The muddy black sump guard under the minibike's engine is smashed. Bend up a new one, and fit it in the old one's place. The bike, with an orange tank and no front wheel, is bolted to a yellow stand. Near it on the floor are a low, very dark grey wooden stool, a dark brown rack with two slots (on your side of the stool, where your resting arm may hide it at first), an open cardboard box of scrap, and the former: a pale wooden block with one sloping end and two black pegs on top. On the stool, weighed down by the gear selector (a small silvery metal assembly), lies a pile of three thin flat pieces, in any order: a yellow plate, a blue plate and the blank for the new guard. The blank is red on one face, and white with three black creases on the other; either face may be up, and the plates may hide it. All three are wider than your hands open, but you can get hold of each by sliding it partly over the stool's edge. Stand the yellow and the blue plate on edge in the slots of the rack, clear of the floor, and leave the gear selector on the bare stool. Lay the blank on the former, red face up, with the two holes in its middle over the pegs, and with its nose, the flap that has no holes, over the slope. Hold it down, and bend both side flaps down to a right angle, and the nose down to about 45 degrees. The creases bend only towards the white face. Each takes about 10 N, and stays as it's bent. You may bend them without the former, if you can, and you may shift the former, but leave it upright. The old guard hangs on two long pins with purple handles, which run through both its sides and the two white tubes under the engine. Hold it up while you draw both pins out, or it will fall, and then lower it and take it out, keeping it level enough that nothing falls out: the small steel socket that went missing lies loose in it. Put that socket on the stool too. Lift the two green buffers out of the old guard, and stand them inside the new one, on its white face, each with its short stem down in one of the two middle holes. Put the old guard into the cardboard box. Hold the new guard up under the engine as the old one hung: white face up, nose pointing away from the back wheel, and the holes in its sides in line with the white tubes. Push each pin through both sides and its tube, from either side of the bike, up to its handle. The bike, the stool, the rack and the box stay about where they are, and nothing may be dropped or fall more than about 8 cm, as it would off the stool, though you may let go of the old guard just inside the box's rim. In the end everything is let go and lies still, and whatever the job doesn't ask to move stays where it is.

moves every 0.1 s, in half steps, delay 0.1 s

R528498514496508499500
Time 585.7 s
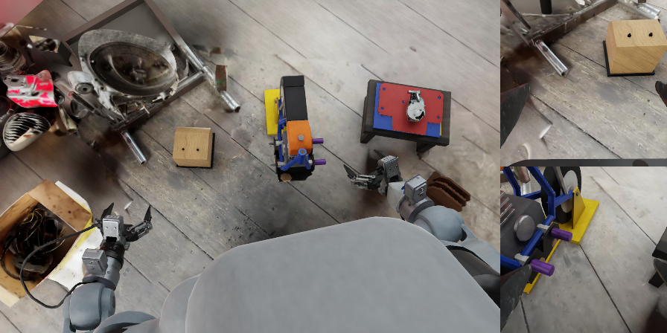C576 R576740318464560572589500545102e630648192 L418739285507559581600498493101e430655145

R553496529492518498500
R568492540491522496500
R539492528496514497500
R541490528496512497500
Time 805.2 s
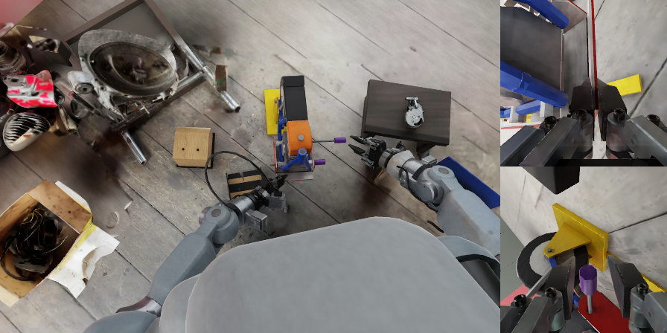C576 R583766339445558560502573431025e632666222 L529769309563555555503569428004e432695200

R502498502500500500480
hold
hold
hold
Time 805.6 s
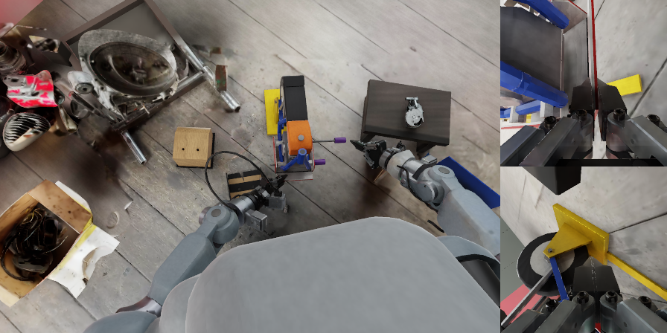C576 R583766339445558560502573431000e632666222 L529769309563555555503569428004e432695200

hold
R494498499
R488496498
R486496497
R487498495
R485500495
R483500495
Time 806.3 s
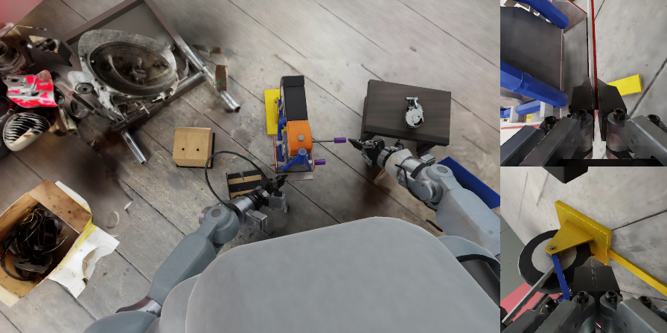C576 R580765340445558560502573432000e632666221 L529769309563555555503569428004e432695200

R481502492
R481504492
R481504492
R483502493
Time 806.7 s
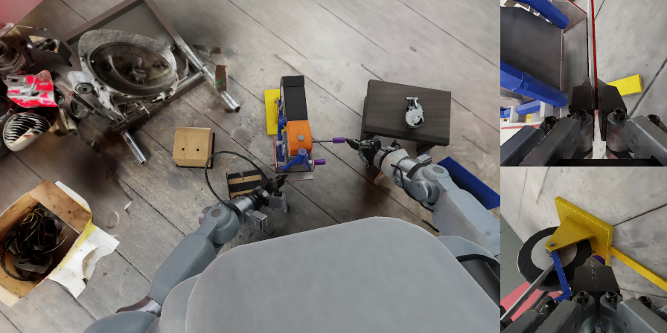C576 R578765339445558560502573432000e632667221 L529769309563555555503569428004e432695200

R481502494
R481502494
R481502494
R482502497
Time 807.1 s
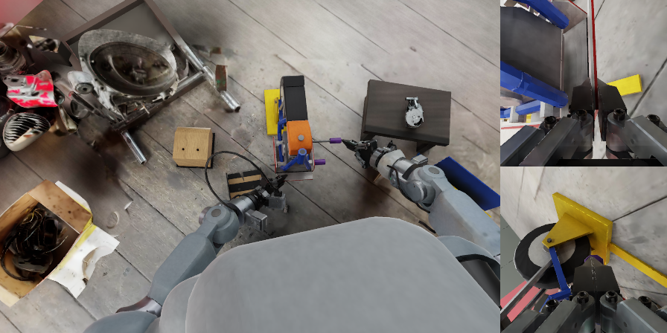C576 R575765339445558560502573431000e631667220 L529769309563555555503569428004e432695200

R480502496
R480500496
R480500498
R480502498
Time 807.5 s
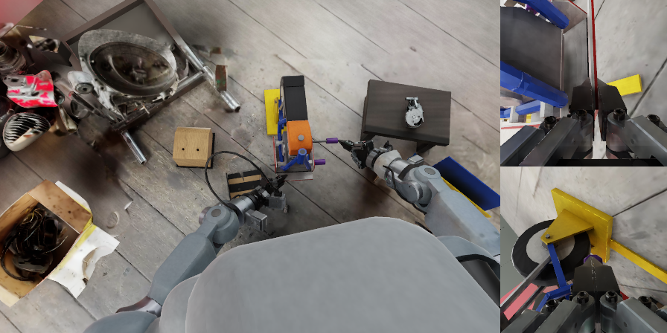C576 R572765339445558560502573431000e630668220 L529769309563555555503569428004e432695200

R486502497
R486500497
R484500497
R480502496
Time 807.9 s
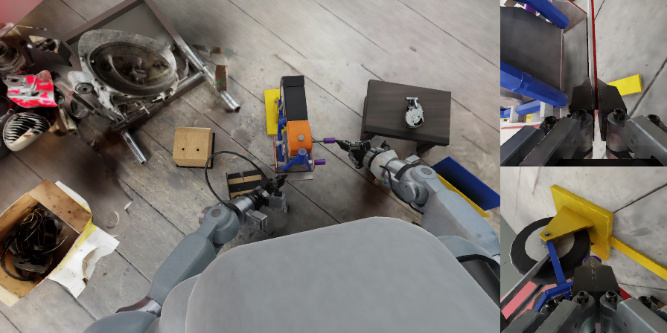C576 R570764338445558560502573431000e629669220 L529769309563555555503569428004e432695200

R480502496
R482502497
R480500498
R482500499
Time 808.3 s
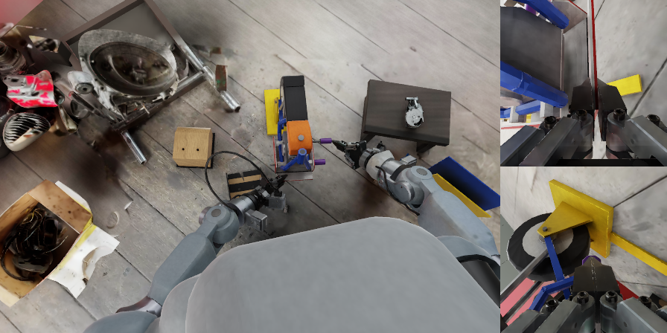C576 R567765338445558560502573431000e629670220 L529769309563555555503569428004e432695200

R482500499
R484502497
R484502497
R484500497
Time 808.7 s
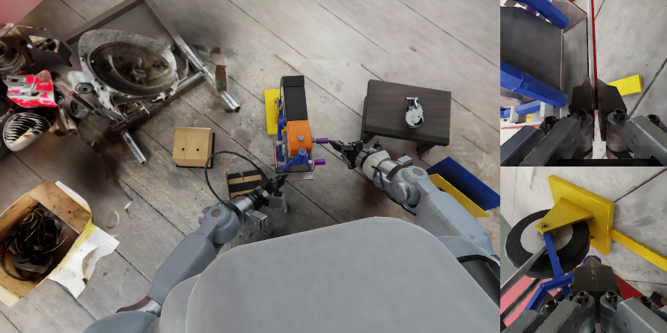C576 R565765338445558560502573431000e628671220 L529769309563555555503569428004e432695200

R484500497
R482500497
R482502497
R482500499
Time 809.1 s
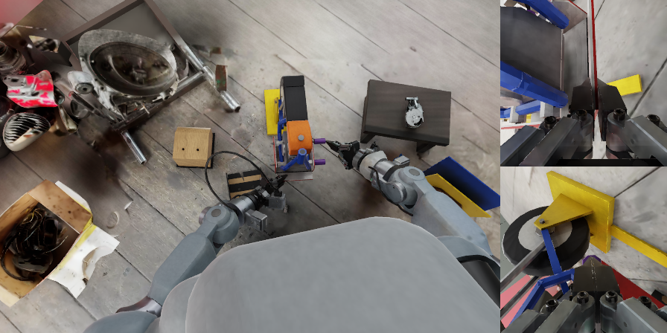C576 R562765338445558560502573431000e627671219 L529769309563555555503569428004e432695200

R488502498
R494500499
hold
Re493506495
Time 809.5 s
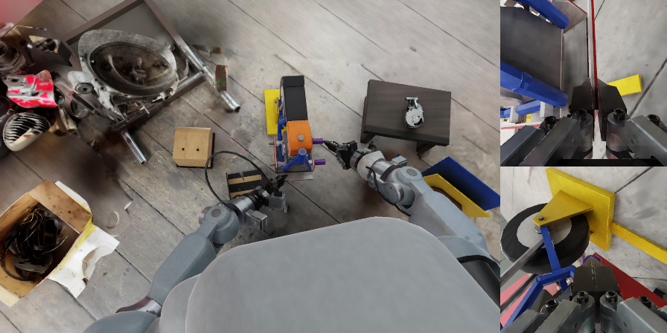C576 R561765338445558560502573431000e627672219 L529769309563555555503569428004e432695200

Re493506495
hold
R496502497
R497502495
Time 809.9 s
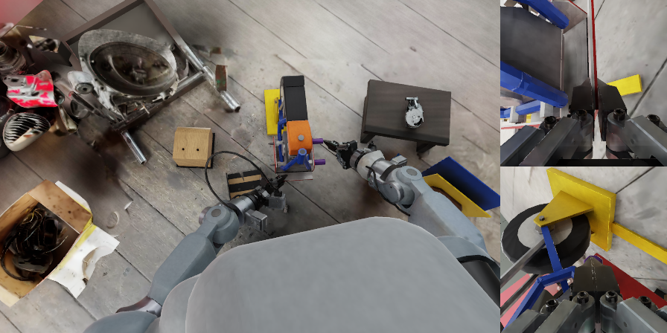C576 R561764338445558560502573431000e626672219 L529769309563555555503569428004e432695200

R498502498
R498502498
R497502495
R497502495
R498502498
R498502498
R498502498
R496502497
R497502495
R498502498
R498500498
hold
hold
R498502498
R498502498
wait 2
R526506493505490497514 L500500500500500500515
R553510488509482494506 L500500500500500500515
R558520483513478486505 L500500500500500500512
R543522478516474483500
R525522474516470483500 L479486482
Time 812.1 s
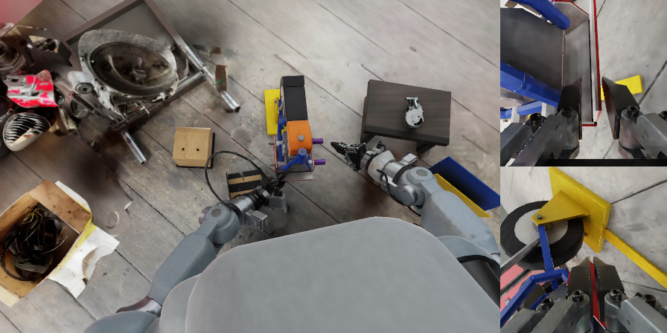C576 R567766336440556557516578439004e630669221 L529769309563555555503569428017e431695200

R525522478518470483500 L462470466
R522518482517472485506e527474540 L445474461498506508500
R522520480515472485506e528470544 L445480467499512514500
R523522478518470483507 L450492484500520522500
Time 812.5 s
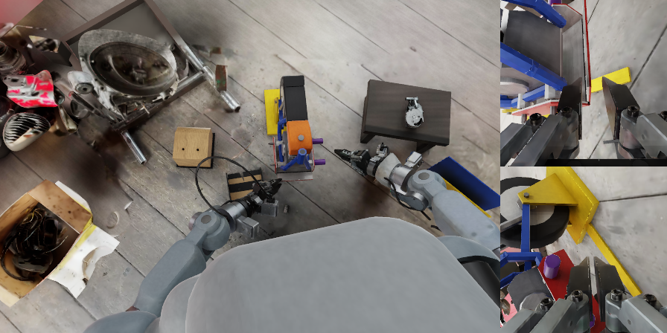C576 R570769331434557550536582455007e634666226 L522765303563557553499569427017e424691196

R518520479517470485500 L457506492497526528500
R520520480517470485505 L463508503499528528500
R522516484518470483500e515480538 L463510503499526528500
R522518482518472483505e515480538 L462514499499526528500
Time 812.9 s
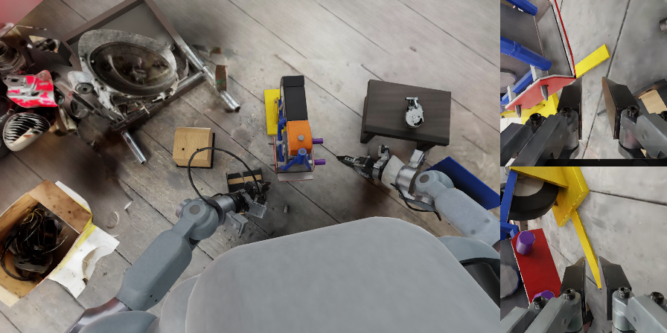C576 R573773326430558542553581475013e636663232 L514766301559570541474564428017e416688202

R520518481518470483500 L462512499499528528500
R516518479517470485505 L462514499499528528505
R516514483519470485500 L461512501499526528505
R512514482519470485505 L461514501499526528500
